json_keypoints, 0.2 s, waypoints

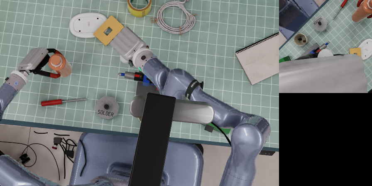R 450 92 304, -18 12 -98, 66 75 -3, 38, tips -13 66 147, -28 118 144, -27 76 81, -46 82 80, -64 89 75. L 433 346 143, 4 -91 -42, 100 5 0, 62, tips 14 53 146, 28 131 144, 26 80 79, 43 82 74, 61 89 69. Camera 141 7 1386, 18 2 -98, 13 -99 0
{"right": {"points": [471.5, 77.4, 420.9, 430.4, 70.0, 304.8, 468.9, 113.2, 302.8], "thumb": [-13.0, 65.9, 146.9], "index": [-28.2, 117.7, 144.5], "middle": [-27.2, 76.3, 81.2], "ring": [-45.8, 82.5, 79.5], "little": [-63.5, 88.9, 74.9]}, "left": {"points": [428.3, 454.3, 193.7, 474.1, 347.4, 143.2, 392.3, 343.7, 143.3], "thumb": [13.8, 53.4, 145.9], "index": [27.9, 130.8, 144.3], "middle": [26.0, 79.6, 78.9], "ring": [43.3, 81.6, 74.3], "little": [61.2, 89.2, 69.3]}}

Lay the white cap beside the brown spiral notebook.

{"right": {"points": [480.7, 27.9, 406.5, 453.4, 34.0, 289.4, 468.8, 46.6, 288.1], "thumb": [-13.0, 65.5, 147.1], "little": [-63.5, 88.9, 74.8]}, "left": {"points": [408.6, 488.1, 167.2, 448.5, 384.6, 117.6, 411.3, 377.2, 117.7], "thumb": [13.8, 53.2, 146.0], "index": [28.0, 130.3, 144.2]}}
